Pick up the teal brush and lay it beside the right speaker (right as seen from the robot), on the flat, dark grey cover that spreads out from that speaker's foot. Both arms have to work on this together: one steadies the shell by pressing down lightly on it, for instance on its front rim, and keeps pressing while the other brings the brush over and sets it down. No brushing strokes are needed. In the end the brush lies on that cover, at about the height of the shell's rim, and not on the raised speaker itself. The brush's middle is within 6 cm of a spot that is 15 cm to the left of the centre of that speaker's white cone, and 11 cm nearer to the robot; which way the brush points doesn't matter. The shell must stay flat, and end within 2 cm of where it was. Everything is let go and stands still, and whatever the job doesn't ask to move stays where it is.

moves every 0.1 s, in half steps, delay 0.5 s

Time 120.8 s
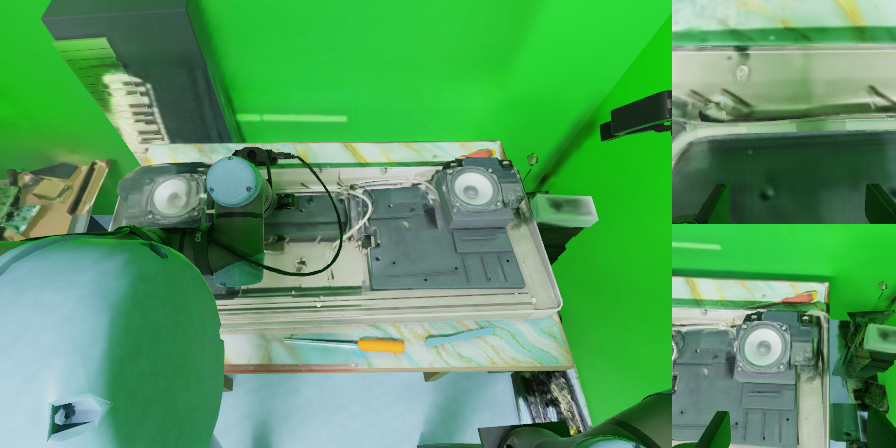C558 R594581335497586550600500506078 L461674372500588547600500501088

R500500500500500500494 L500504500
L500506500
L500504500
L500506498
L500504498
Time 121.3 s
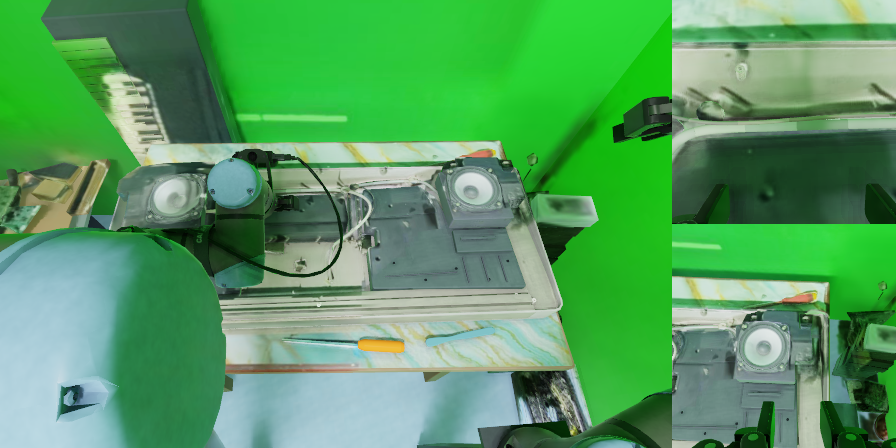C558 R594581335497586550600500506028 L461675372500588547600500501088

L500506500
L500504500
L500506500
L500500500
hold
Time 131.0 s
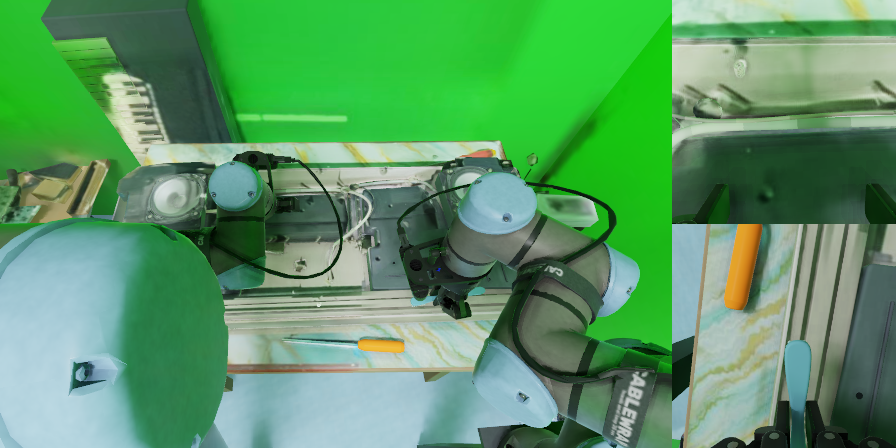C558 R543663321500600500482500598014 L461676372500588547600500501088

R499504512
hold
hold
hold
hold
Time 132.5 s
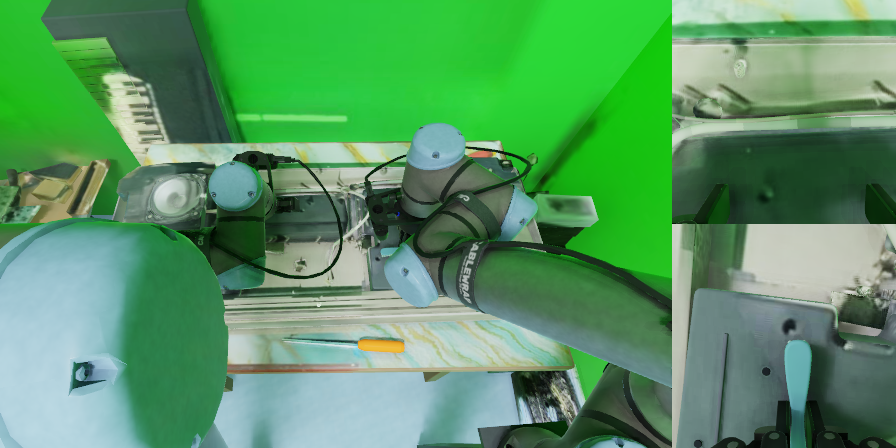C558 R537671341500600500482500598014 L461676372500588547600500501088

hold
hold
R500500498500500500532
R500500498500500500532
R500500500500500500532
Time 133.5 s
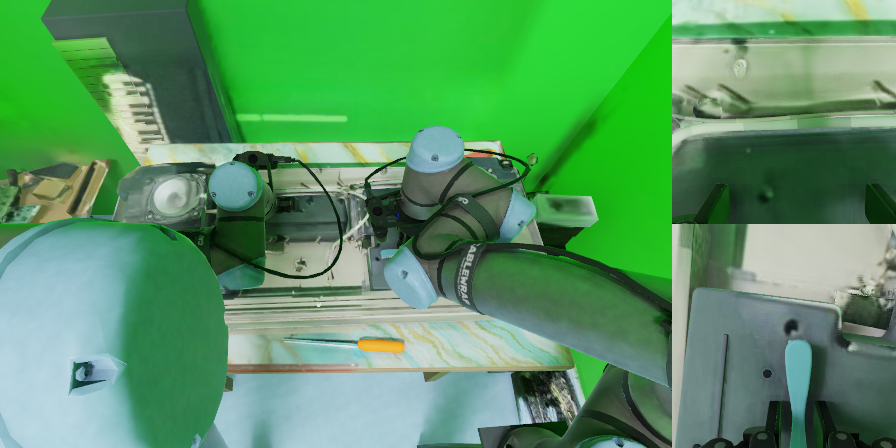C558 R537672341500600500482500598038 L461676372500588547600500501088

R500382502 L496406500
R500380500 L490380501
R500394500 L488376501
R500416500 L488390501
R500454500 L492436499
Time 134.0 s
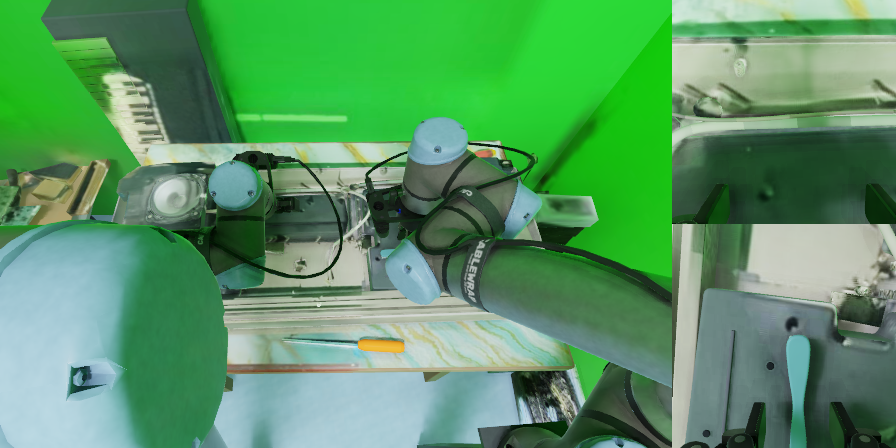C558 R537663341500600500482500598045 L461673372500589547600500501088

R500480500 L496470502
hold
hold
hold
hold
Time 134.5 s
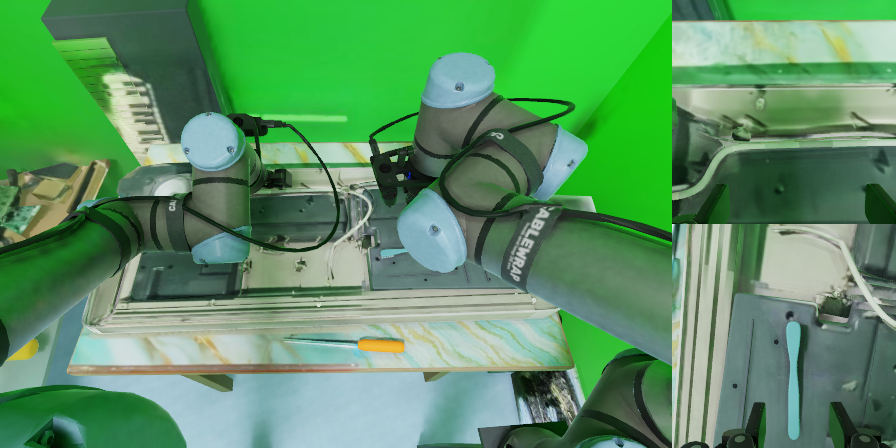C558 R537642341500600500482500598045 L459650371500588547600500501088

hold
hold
hold
hold
hold
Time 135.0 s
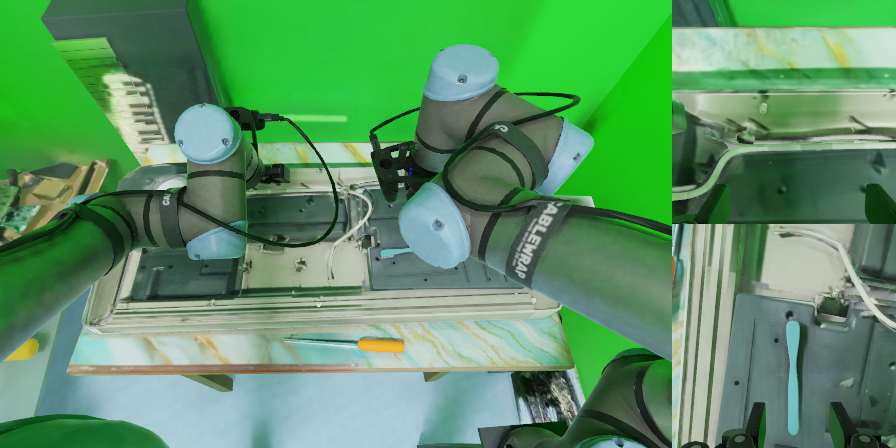C558 R537642341500600500482500598045 L459650371500588547600500501088

hold
hold
hold
hold
hold
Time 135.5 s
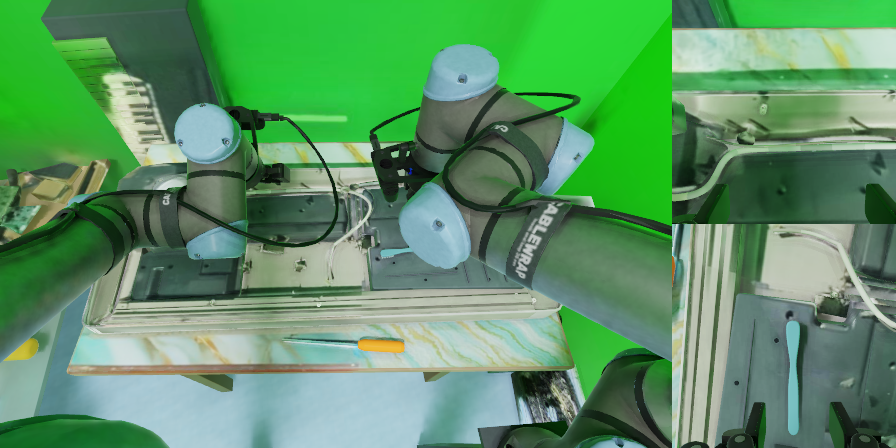C558 R537642341500600500482500598045 L459650372500588547600500501088

done
